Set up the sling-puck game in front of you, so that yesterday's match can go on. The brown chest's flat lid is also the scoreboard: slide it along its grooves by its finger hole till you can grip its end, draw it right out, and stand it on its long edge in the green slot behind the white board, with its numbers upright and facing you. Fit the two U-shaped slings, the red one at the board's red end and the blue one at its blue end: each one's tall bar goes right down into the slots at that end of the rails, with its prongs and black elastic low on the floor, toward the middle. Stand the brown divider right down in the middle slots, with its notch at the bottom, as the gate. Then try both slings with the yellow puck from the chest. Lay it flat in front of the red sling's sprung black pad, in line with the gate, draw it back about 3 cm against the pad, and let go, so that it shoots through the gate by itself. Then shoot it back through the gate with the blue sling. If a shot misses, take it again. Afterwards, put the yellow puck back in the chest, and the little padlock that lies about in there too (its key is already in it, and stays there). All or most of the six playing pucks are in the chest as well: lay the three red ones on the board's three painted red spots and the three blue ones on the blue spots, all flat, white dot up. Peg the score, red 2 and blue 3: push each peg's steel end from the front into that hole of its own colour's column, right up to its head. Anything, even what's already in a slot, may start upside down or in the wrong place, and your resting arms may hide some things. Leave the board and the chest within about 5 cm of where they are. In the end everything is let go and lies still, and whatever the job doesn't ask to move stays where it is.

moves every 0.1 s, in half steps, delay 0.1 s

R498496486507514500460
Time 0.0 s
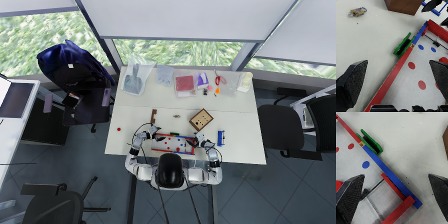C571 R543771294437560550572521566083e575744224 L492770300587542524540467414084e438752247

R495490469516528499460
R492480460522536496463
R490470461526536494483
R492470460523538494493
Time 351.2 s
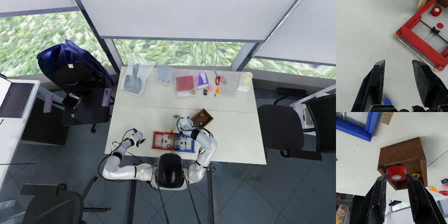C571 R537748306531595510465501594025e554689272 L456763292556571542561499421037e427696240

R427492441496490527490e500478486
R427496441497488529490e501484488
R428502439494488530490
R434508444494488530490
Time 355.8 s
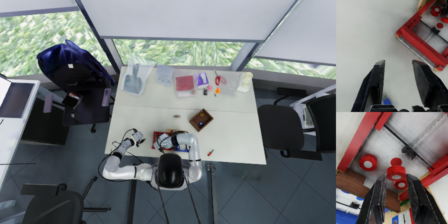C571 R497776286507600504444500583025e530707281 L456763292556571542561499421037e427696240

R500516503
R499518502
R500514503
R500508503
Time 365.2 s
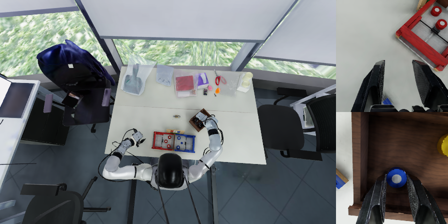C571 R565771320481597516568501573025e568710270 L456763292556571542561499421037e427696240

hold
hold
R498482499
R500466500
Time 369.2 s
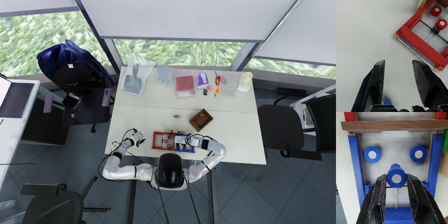C571 R527773283475597502511501599025e572708265 L456763292556571542561499421037e427696240

R500522500500498500490
R500526500
R502516504
R502512504
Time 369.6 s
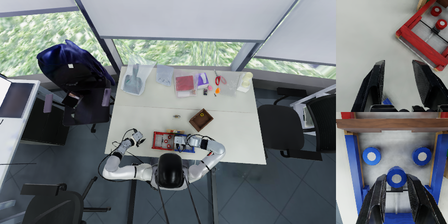C571 R527777283475597501510502599025e572709266 L456763292556571542561499421037e427696240

R502514501
R503516500
R502516501
R502516501
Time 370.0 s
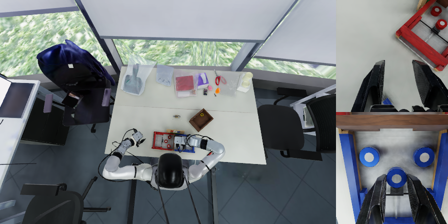C571 R527779283475597501510501599025e572711266 L456763292556571542561499421037e427696240

R502514501
R502508501
hold
hold
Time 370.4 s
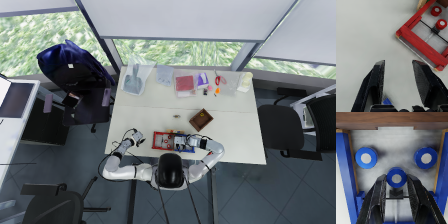C571 R527781283475597501510501599025e572712267 L456763292556571542561499421037e427696240

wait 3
R500500500500498500514
R500500500500498500508
R500500500499500502506
hold
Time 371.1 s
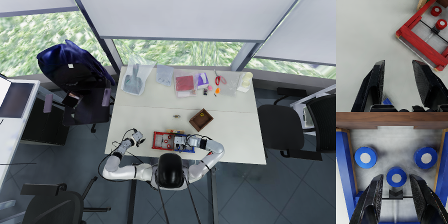C571 R527781283475597501510501600033e572712267 L456763292556571542561499421037e427696240

hold
hold
hold
hold
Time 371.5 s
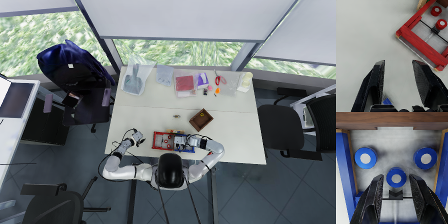C571 R527781283474597501510502599033e572711266 L456763292556571542561499421037e427696240

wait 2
R501482498
R500464500
R497440500507498500509
R491428499513496502510
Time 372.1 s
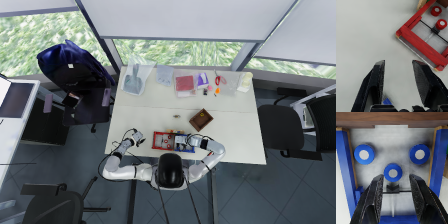C571 R528776285475597504511499599036e573708264 L456763292556571542561499421037e427696240

R492418501527496504506
R489414502535494505500
R489410509540494506500
R487412515540494509500
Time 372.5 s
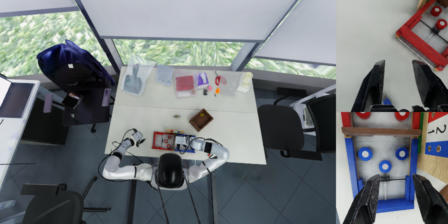C571 R527760286472593522508479597042e575702259 L456763292556571542561499421037e427696240

R487414532540498513500
R487416542537502516500
R485422563534506521500
R485428577532510527500
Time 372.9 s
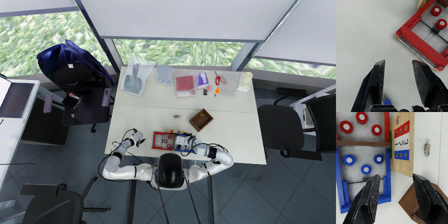C571 R525745295463582544514458590042e577698253 L456763292556571542561499421037e427696240

R487448591523516531500
R492466595514520529500
R493480586507518525500
R499500582498520520500e488530541
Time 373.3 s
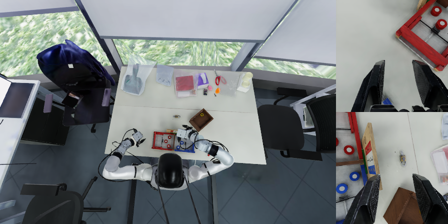C571 R523740307456573553528455585042e577700256 L456763292556571542561499421037e427696240

R500518580492520519500e484536547
R500518580492520519500
R501522579491518516500
R499536570485514514500
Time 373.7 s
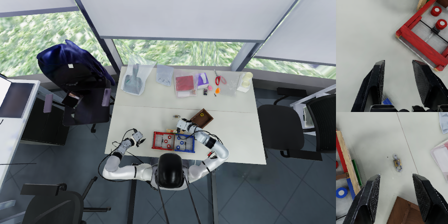C571 R522746319454572551541466585042e573706263 L456763292556571542561499421037e427696240

R504544564483514510500
R504550557483510507500
R502558553482508505500
R503552544484506501500
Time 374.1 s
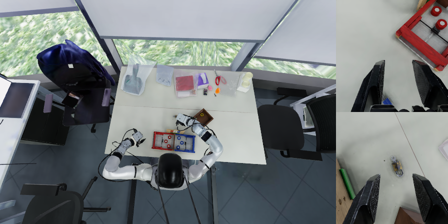C571 R521757328453577544546480586042e567711270 L456763292556571542561499421037e427696240

R502548536486504500500
R504542529488502499500
R502538526491500499500
R504530522494500498500
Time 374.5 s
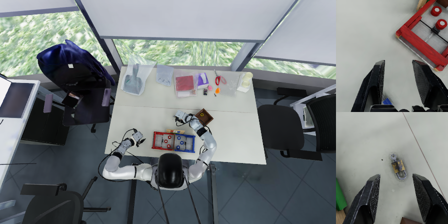C571 R521767333454581536547488587042e560716275 L456763292556571542561499421037e427696240

R500522517
R500516514498502499500
R496512512
R495510511
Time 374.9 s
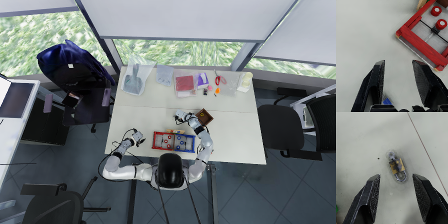C571 R521771334454582535548490587042e557718277 L456763292556571542561499421037e427696240

R496510509
R494508508500500500500
R494508508
R497502508
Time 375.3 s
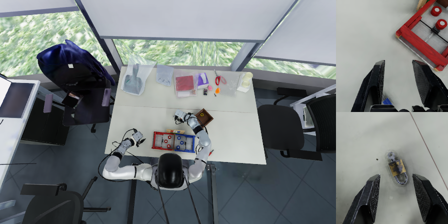C571 R520774335454582534548491587042e555720278 L456763292556571542561499421037e427696240

R498496506
R498494506
R497494505
R497494505
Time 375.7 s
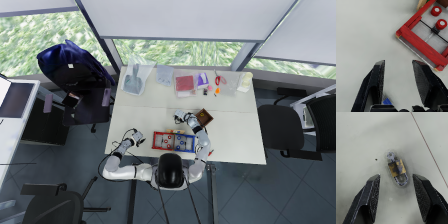C571 R520775335455582534548491587042e554720278 L456763292556571542561499421037e427696240

R498492503
R496492502
R498492503
R498492503
R498494503
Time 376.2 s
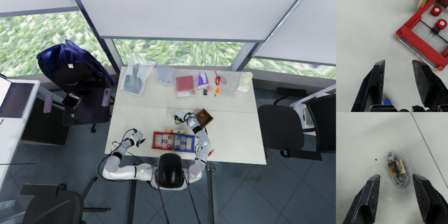C571 R520775335454582534548490587042e554721278 L456763292556571542561499421037e427696240

R498492503
R498492503
R498494503
R499494504
R499494504
R497492505
R498492503
R498494503
R497492505
R497492505
R495492504
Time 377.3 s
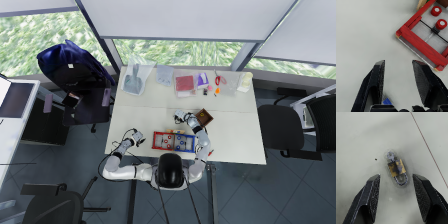C571 R520775335455582534548491587042e554721278 L456763292556571542561499421037e427696240

R495492504
R495492504
R497492505
R495492504
R495492504
R493508507
R490520510
R489524512
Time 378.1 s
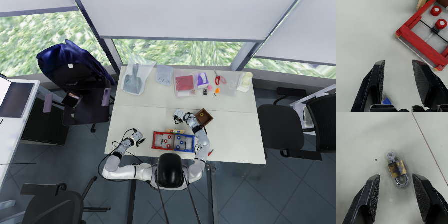C571 R519777335454582533548491587042e553722278 L456763292556571542561499421037e427696240

R499512512
R498508510
R498508510
R494510508
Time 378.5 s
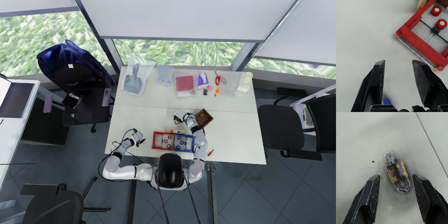C571 R518780336454582534548491587042e550724279 L456763292556571542561499421037e427696240

R501506508
R497506508
R494508508
R493508507
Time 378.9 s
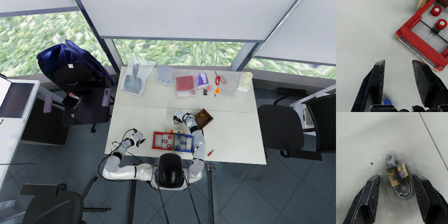C571 R518782337454582534548491587042e547726279 L456763292556571542561499421037e427696240

R498504506
R502504501
R502504501
hold
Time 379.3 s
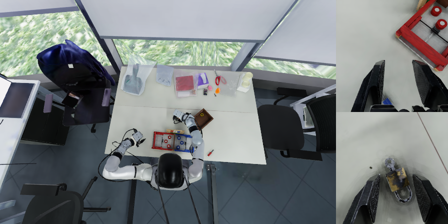C571 R517782338453581535548490587042e546727279 L456763292556571542561499421037e427696240

R504504501
R503504500
R503504500
R503504500
R503504500501500496460
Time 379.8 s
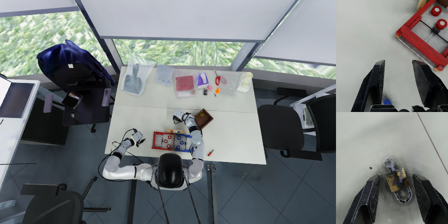C571 R517782338453581535548491587042e545727279 L456763292556571542561499421037e427696240

R503504500501500496460
R503502500500500497470
R504502498498500496470
R504502498498500496470
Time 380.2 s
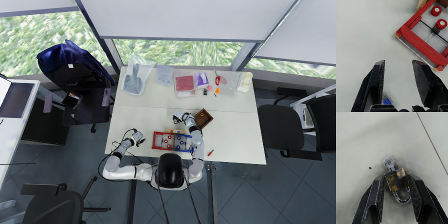C571 R517782338453581535548490587030e545727279 L456763292556571542561499421037e427696240

R503502500
hold
hold
hold
hold
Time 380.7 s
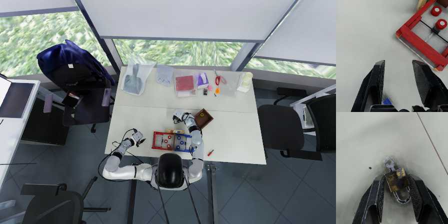C571 R517782338453581535548490587030e545727279 L456763292556571542561499421037e427696240

hold
hold
hold
hold
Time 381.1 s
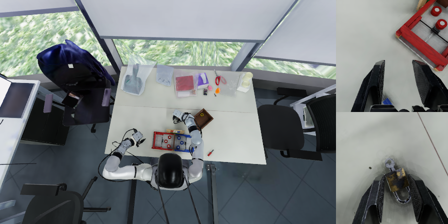C571 R517782338454582535547489587030e545726279 L456763292556571542561499421037e427695241

hold
Le515482520
Le523474533
L507486515507500497500
L514472529515502496500
L506486516507500497500
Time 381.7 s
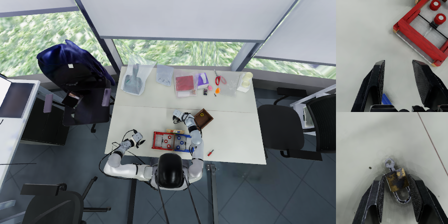C571 R517782338454582535547489587030e545726279 L456764291556572541560498420037e430693244

L500494507
L499496504
hold
hold
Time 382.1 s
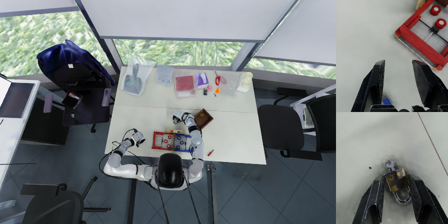C571 R517782338454582535547490587030e546726279 L456763292556571542560499420037e430692244

R501484498
R501466498
R508440496500500503490
R500416497501498508490
R527398492499502512490
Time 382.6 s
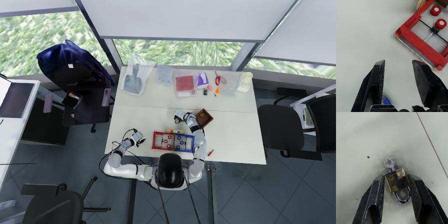C571 R523777337458584534550490586030e552721278 L456763292556571542561499421037e430692244

R543392484497504515490
R564394479498506513490
R567402474501506513490
R562424478503504510490
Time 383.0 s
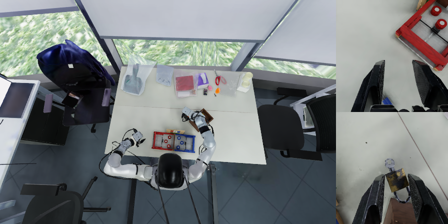C571 R537761333457584534556495583030e563713274 L456763292556571542561499421037e430692244

R557442481507504507490
R552454485508502506490
R532462493509500504490
R531478495509500501490
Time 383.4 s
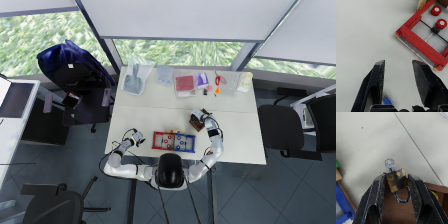C571 R549755329458583536560496580030e570709267 L456763292556571542561499421037e430692244

R535488493510500500490
R546490493511502498490
R534490497510498500490
R524488500510498500490
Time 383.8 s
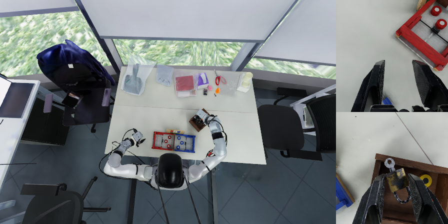C571 R557756326460584538562494578030e574708263 L456763292556571542561499421037e430692244

R515494503510498500490
R508498506510500500490
R500500507509498501490
R499498509509496501490
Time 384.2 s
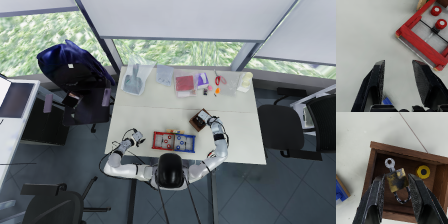C571 R560759325462584539562492578030e575709262 L456763292556571542561499421037e430692244

R500498510509498501490
R500498510509498501490
R499498509509498501490
R498492510508498503490
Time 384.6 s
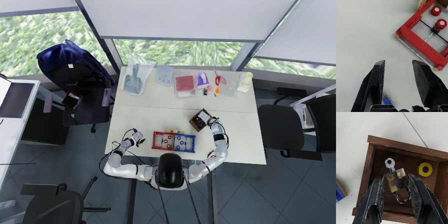C571 R561761325462584539562492578030e575710262 L456763292556571542561499421037e430692244

R495486511508498503490
R495484511508498503490
R491484509508496503490e502508497
R493484510508496503490
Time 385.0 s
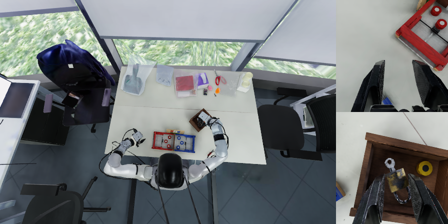C571 R562762324463584539563492577030e575711262 L456763292556571542561499421037e430692244

R492480511508498503490
R489476516510496502490
R491480513509498501490
R491480513510496502490
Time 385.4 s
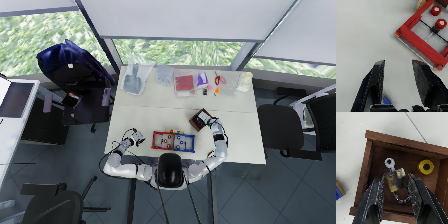C571 R562762325463584539563492577029e575712262 L456763292556571542561499421037e430692244

R489480512509496504490
R491480513509498504490
R492480511508498503490
R492480511508498503490
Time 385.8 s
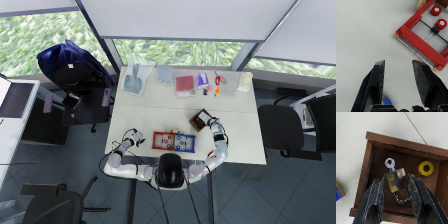C571 R562762325463584539562492578029e575712262 L456763292556571542561499421037e430692244

R492482511508498503490
R492480511508496503490
R492480511508496503490
R492480511508498503490
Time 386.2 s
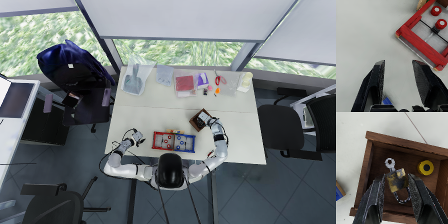C571 R562762325463584539563492578029e575712262 L456763292556571542561499421037e430692244

R491480513510498502490
R491480513509498504490
R491480513509496504490
R491480513508496503490
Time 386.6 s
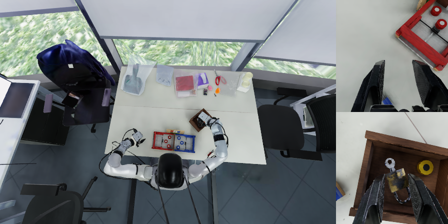C571 R562762325463584539563492577029e575712262 L456763292556571542561499421037e430692244

R489480512508496503490
R489480512508498503490
R492480511508498503490
R492480511509498504490
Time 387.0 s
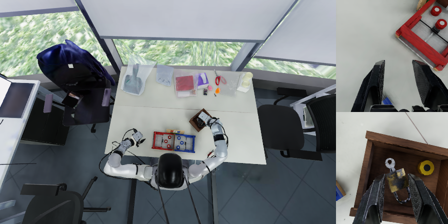C571 R562762325463584539563492577029e575712262 L456763292556571542561499421037e430692244

R491478513510496502490
R491478513510496502490
R492480511508498503490
R492480511509498504490
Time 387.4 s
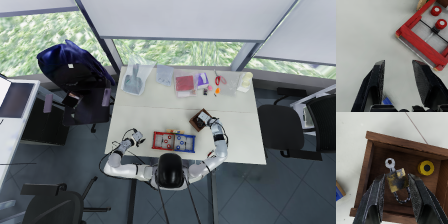C571 R562762325463584539563492578029e575712262 L456763292556571542561499421037e430692244

R492480511509498504490
R492480511509498504490
R492480511508498503490
R492480511508496503490
R492496514508498503490
R491510516510498502490
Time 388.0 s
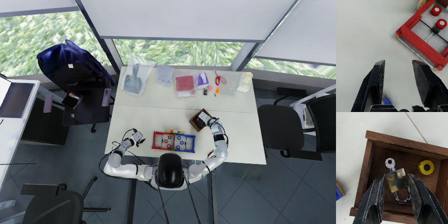C571 R562762325463584539563492578029e575712262 L456763292556571542561499421037e430692244

R491516516510498502490
R492506514510498502490
R491500516509498504490
R492500514508498503490
